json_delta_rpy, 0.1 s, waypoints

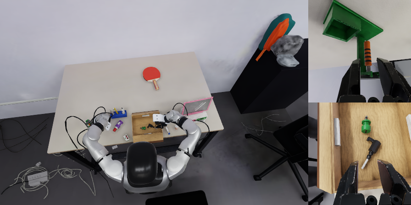R 314 -72 68, 4 60 -80, 100 0 5, 28. L 344 346 74, 20 62 -76, -95 31 1, 23. Camera -134 -40 1051, 54 -2 -84, -5 -100 -1

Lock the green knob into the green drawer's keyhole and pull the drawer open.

{"right": {"position": {"x": 5.2, "y": 23.3, "z": -7.8}, "rotation": {"roll": 4.1, "pitch": 5.9, "yaw": -2.3}, "grip": 0.34}, "left": {"position": {"x": -0.3, "y": -0.5, "z": -0.3}, "rotation": {"roll": -0.1, "pitch": -0.2, "yaw": 0.2}, "grip": 0.29}}
